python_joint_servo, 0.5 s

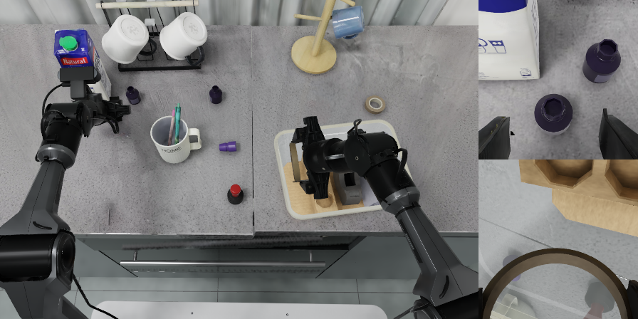R joints 16 90 -79 16 60 91, 345 -117 124, 33 39 -86, -90 -16 -41, 79. L joints 0 104 -86 0 35 -5, 494 328 97, 64 6 -77, 9 -100 0, 51. Camera -3 8 849, 44 0 -90, 1 -100 1
right.servo_j([0.284, 1.573, -1.378, 0.287, 1.043, 1.596])
right.gripper.move(0.079)
left.servo_j([0.000, 1.814, -1.500, 0.002, 0.603, -0.093])
left.gripper.move(0.051)

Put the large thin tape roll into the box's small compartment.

right.servo_j([0.297, 1.656, -1.325, 0.292, 1.016, 1.593])
right.gripper.move(0.074)
left.gripper.move(0.050)
